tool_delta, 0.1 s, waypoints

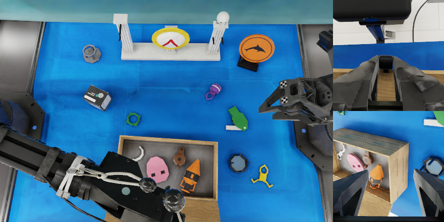R 224 481 139, -58 82 3, 81 58 -10, 50. L -16 495 -158, -4 82 -57, -100 -1 6, 13. Camera 687, -1 96 28, 100 1 0

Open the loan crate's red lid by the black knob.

R500500500500500500499 L501498504500500500487
